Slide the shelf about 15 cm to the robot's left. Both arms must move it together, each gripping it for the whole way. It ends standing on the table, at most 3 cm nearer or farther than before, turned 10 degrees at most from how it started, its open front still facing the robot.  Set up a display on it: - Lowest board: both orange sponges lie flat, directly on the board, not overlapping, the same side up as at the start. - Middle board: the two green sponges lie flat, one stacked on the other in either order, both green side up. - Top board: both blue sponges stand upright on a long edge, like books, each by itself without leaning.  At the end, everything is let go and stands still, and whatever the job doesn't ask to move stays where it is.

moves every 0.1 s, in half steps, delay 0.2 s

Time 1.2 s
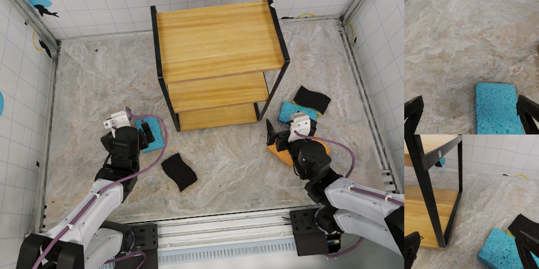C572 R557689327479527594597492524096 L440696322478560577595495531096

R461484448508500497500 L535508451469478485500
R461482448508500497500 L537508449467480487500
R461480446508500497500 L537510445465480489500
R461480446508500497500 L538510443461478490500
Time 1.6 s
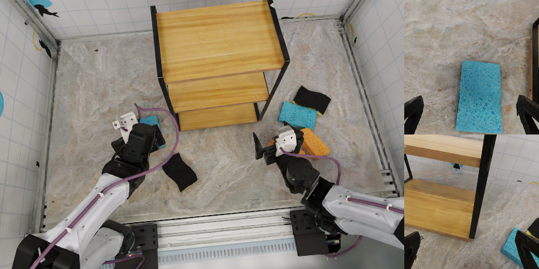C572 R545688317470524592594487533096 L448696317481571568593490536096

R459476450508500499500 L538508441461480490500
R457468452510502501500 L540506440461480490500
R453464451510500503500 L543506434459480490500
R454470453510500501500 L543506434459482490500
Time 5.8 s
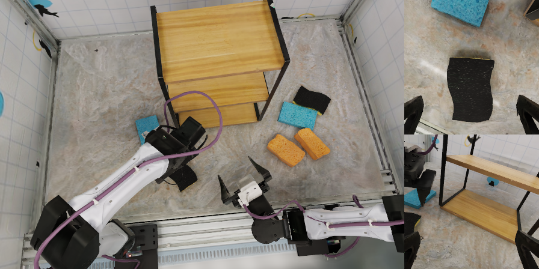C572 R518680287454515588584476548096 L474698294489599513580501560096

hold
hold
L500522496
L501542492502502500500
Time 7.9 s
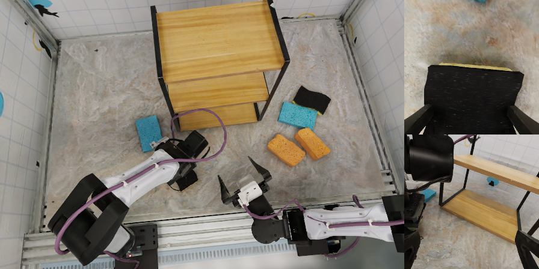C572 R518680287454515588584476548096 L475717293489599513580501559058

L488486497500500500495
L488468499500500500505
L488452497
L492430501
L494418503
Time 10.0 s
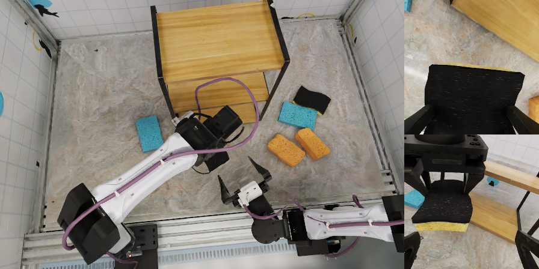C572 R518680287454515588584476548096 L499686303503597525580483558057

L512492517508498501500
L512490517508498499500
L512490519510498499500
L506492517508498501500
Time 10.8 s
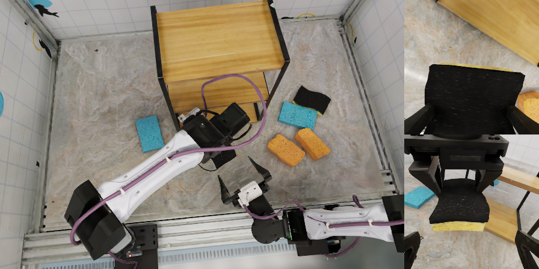C572 R518680287454515588584476548096 L504684305505596526579480558057

L497498514508498503500
L497498514508498503500
L497498514508500503500
L497498514508500503500
L497498514508500503500
L497498514508500503500
L497498514508500503500
L499498512506500501500
L501498510
L501498508
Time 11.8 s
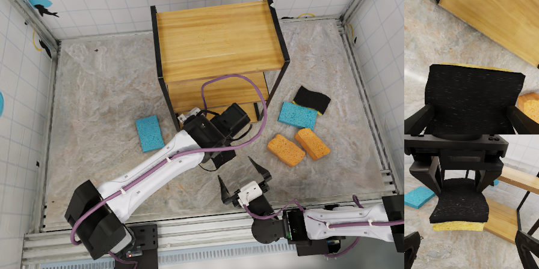C572 R518680287454515588584476548096 L503684305504596528579480558057

L501498508
L501498508
L501498508
L501500508
L501500506
L504500504
L504500504
L504500504
L502500504
L502500504
L504500504
L504500502
L504500504
L502500504
R493500509500502500500 L502500504
R484500521500506502500 L504500502
R475500530500508502500 L504500502
R472496535499510506500 L504500504
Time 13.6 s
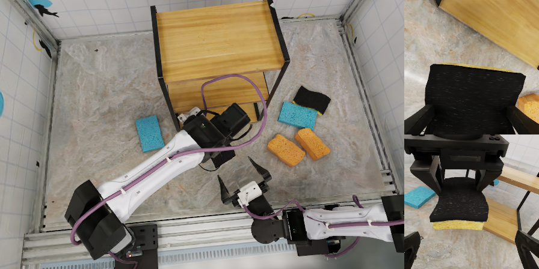C572 R517681287455515588584475548096 L503684306504596528579480558056

R468488541499504510500 L502500504
R461484544499500512500 L502500504
R464484539499496510500 L502500504
R463484529499492510500 L504500504
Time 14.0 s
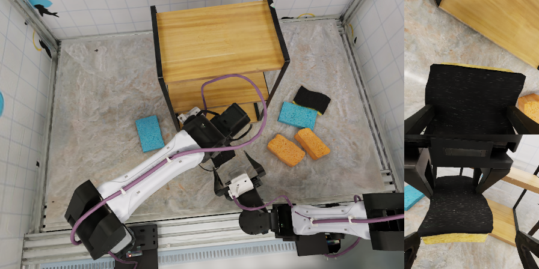C572 R515682293462516591587473541096 L503684306504596528579480558056

R468484515499490508500 L504500502
R475486510499490508500 L504500502
R480488504499490508460 L504500502
R484490502501492506460 L502500504
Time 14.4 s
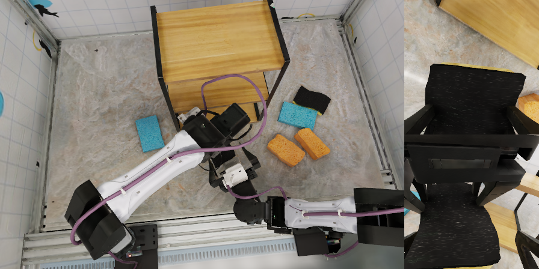C572 R512681298462516591588475541096 L503684306504596528579480557056

R484490502501492506472 L502500504
R489488505501496506492
R490488503501496506494 L496502496
R490488503501496506494 L496502496
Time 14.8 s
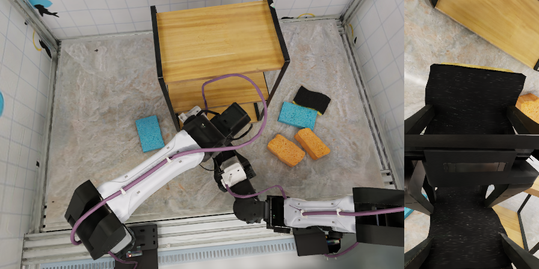C572 R510682298461517590587475542056 L504684306505595530579478557056

R490488503501496506494 L496502496498500502540
R490488503501496506504 L496500496500500502540
R490488503501496506500 L497496494498500502523
R490488503501496506500 L497490494
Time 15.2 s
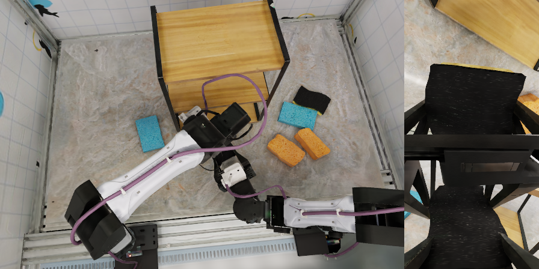C572 R510682298461517590587475542056 L504684307505595530579478557084

R490488503501496506500 L495472487
R492492501499496506500 L496452483
R494494499 L491430473
R496496500 L488414463
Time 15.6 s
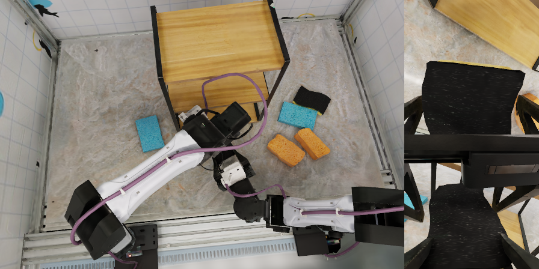C572 R510681298460516590587476543056 L504682307505595530579478557095

R500488504500500504500 L456430461498500500500
R501480506499504506500 L423450462496502498500
R503474508499506506500 L399468464496504496500
R507466515499508508500 L390490469493508493500
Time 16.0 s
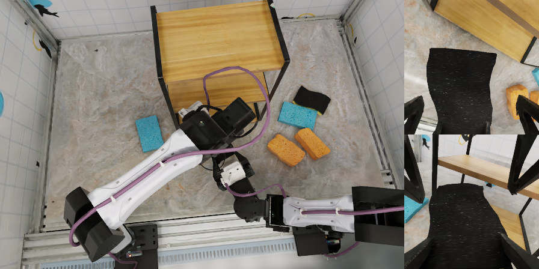C572 R509680299460515590587476543056 L504672305507595532580476555095

R514462519499512506500 L400506474491514489500
R518458524499514506500 L410516475491520487500
R517468516500512504500 L448510481493520485500
R520470520498516504500 L459510490496522483500
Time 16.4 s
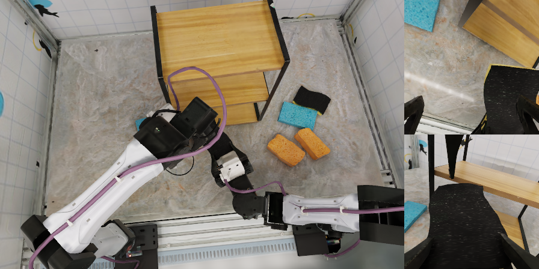C572 R508676301461513591589479541056 L485671302508595530579476556095

R526470527498518504500 L458516498496524482500
R529462535495522508500 L440526500494524481500
R528470527497518508500 L460514498498520484500
R525474531495520508500 L470514503496526483500
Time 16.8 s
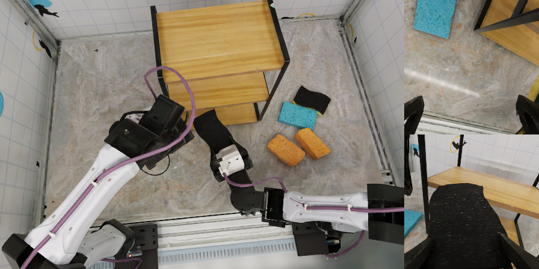C572 R508671304465513593591481537056 L474674302512596525581476553095

R527478535493520505500 L469522511493528485500
R528472545493524507500 L450534517489526487500
R527478533495520506500 L467532511489522489500
R527484533494518503500 L480540518485526492500
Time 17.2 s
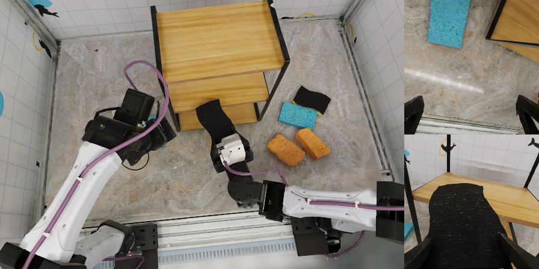C572 R510667310472513595594486530056 L463677304516596521584475548095

R526490539492520503500 L483544528480528496500
R527486549491524505500 L474548544476526498500
R521492534491518505500 L481526534484520496500
R519506534490516501500 L488520537484520496500
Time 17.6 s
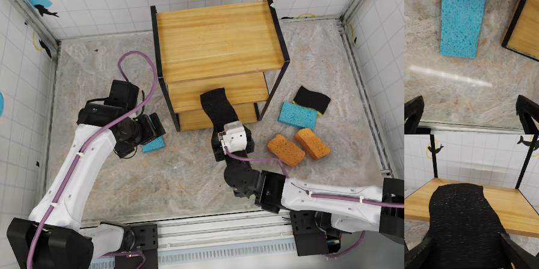C572 R512662317479514597597490522056 L456685309516598510588481543095

R518516538488516499500 L492522537480520500500
R520514546488518499500 L487532549476518504500
R515514534490514499500 L487530529476512504500
R510516523490510499500 L488524515477510506500
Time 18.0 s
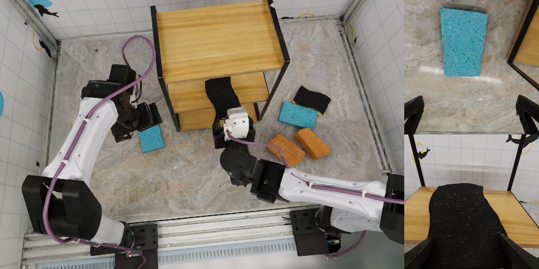C572 R513660324487516598599495514056 L453690319514599502592486536095

R508518519490508499500 L489516507479510506500
R508516519490508499500 L491518509479508506500
R508516517490506499500 L492520503479506506500
R507516511490504499500 L492516497479506506500
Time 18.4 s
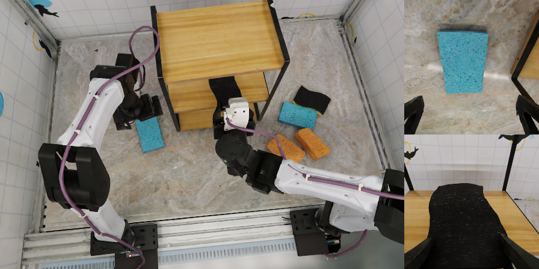C572 R515659329493518598600497508055 L452695327511599495595492531095

R505518509492504497500 L495510491482504504500
R505518509492504497500 L497506492484504502500
R503516508492502497500 L497508488484502502500
R505514507492502497500 L499510490484502502500
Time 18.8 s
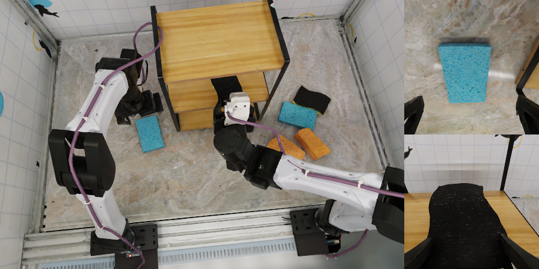C572 R515659331495519598600498505055 L451699331507599490596496529095

R505512507494502499500 L499510490482504502500
R504514504494502497500 L499506486484502502500
R504516502494502497500 L500502480486502501500
R502514500494502497500 L501498474486500499500
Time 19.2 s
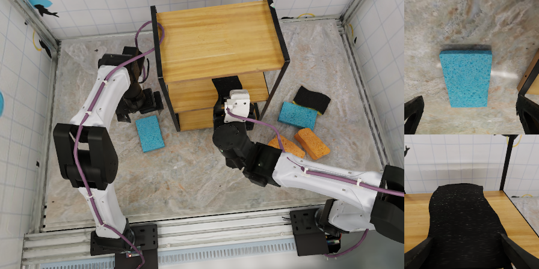C572 R516659332496520598600498504055 L450700333505599488596499528095

R504514498494502497500 L500498476488500499500
R504514498494502497500 L502498476488500499500
R504514498494500497500 L502498476488500499500
R504514498494500497500 L502498476488500499500
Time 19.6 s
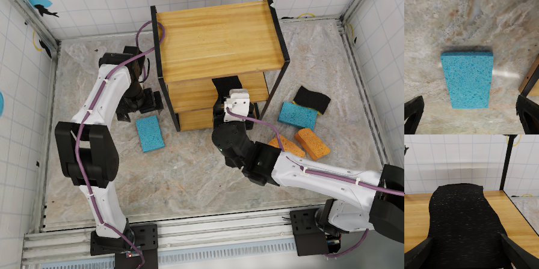C572 R515659333497520598600499504055 L450701333504599487596500527095

R504514498 L502498476488498497500
R504512498 L502498476488498497500
R504512498 L502498476488498497500
R504512498 L504498476488500497500
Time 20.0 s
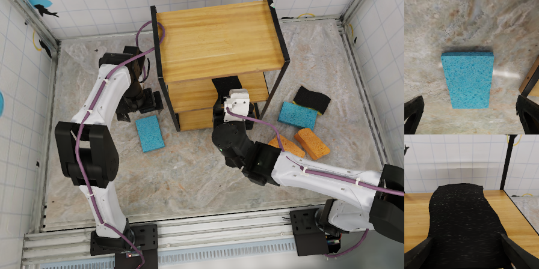C572 R515660333496521598600499504055 L450701333503599487596500527095

R504512498 L504498476488500497500
R504512498 L504498478488500497500
R504510498 L506498482490500497500
R504506498 L506498482490500497500
L506498484492500497500
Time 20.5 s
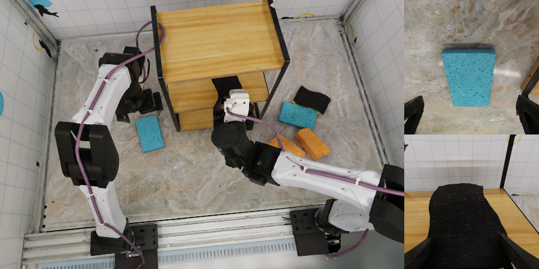C572 R516660333497522597600498504055 L450701332503599486596501527095

L505500486492498497500
L503498486492498497500
L503498486492498497500
L503500486492498497500
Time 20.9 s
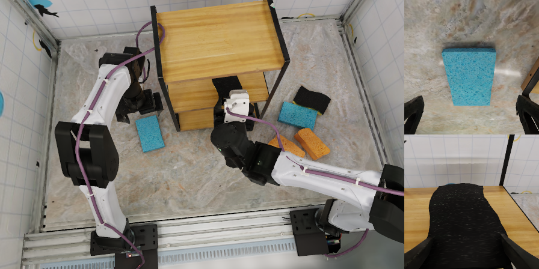C572 R516662333497523597600497504055 L449701332503599485596501527095

L505500486492500497500
L505500486492500497500
L505500486492498497500
L503500486492498497500
L503500486492498497500
R497502506 L506520480492498497500
R497508512 L507540475490498497500
R492518521 L507560471488496495500
R487526529 L507568473492494495500
R481532530 L508568485496494496500
R479528530 L509566491498496496500
